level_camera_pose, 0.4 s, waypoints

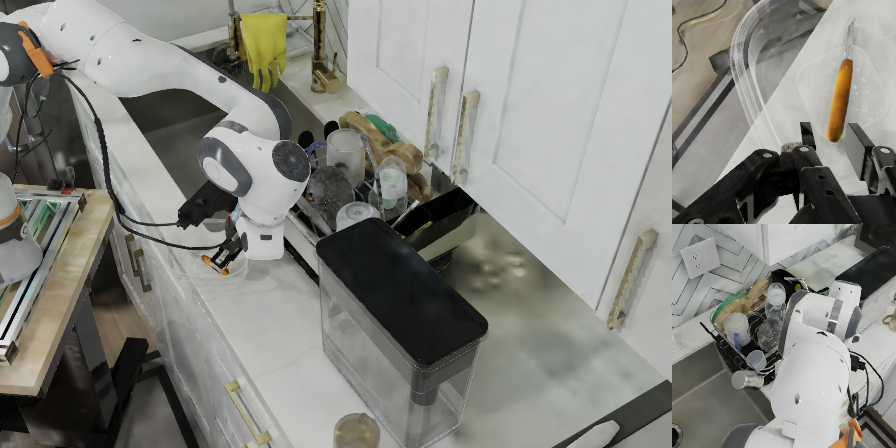R -203 1048 1026, -41 88 22, 47 0 88, 24. Camera 1106, 1 68 73, 100 -1 0
R449762506459588522547500588024

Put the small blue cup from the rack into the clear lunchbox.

R448741522475595518564502577072
